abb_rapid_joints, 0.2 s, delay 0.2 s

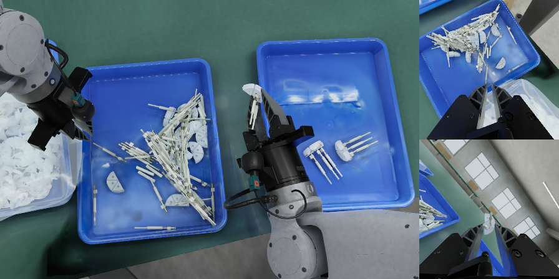R joints -45 -59 -26 -81 24 0 -79, 459 -79 138, 98 20 9, 6 -64 76, 19. L joints 18 -49 11 -64 -12 -10 -65, 431 207 83, -15 -26 -95, -88 47 1, 8. Camera 105 15 887, 36 -2 -93, -5 -100 0
T_ROB_R: MoveAbsJ [-45.3,-58.6,-26.0,-80.5,24.3,-0.4,-79.1], vmax, fine, tool0;
T_ROB_R: g_MoveTo 19.4;
T_ROB_L: MoveAbsJ [18.4,-49.3,11.3,-63.9,-12.1,-10.2,-65.4], vmax, fine, tool0;
T_ROB_L: g_MoveTo 8.2;

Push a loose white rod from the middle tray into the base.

T_ROB_R: g_MoveTo 0.0;
T_ROB_L: MoveAbsJ [20.9,-53.2,10.1,-59.0,-9.1,-14.6,-65.0], vmax, fine, tool0;
T_ROB_L: g_MoveTo 8.7;
